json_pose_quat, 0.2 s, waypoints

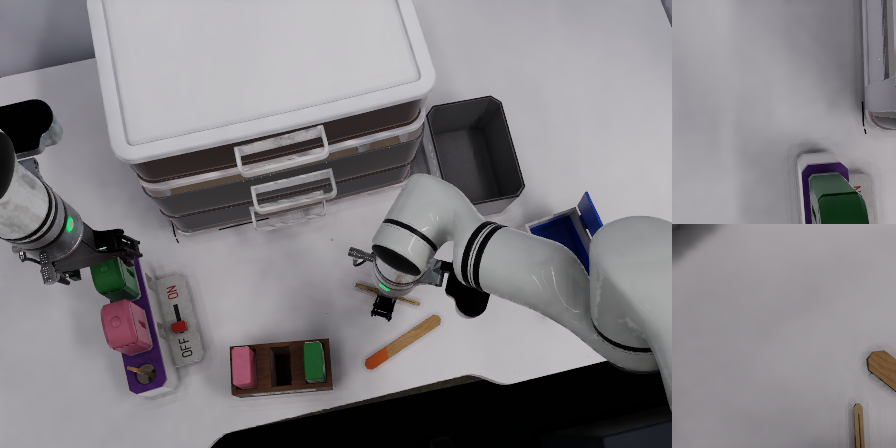R 320 -78 12, 0 1 -100, -87 49 0, 7. L 392 249 187, 0 0 -100, 6 -100 0, 56. Camera 159 27 978, 27 -6 -96, -21 -98 0
{"right": {"position": [0.320, -0.078, 0.012], "rotation": [0.004, -0.505, 0.863, 0.002], "gripper": 0.007}, "left": {"position": [0.392, 0.249, 0.187], "rotation": [0.001, -1.000, -0.028, -0.002], "gripper": 0.056}}

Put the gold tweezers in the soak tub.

{"right": {"position": [0.320, -0.080, 0.037], "rotation": [0.000, -0.503, 0.864, 0.001], "gripper": 0.000}, "left": {"position": [0.391, 0.249, 0.187], "rotation": [0.001, -1.000, -0.030, -0.001], "gripper": 0.057}}
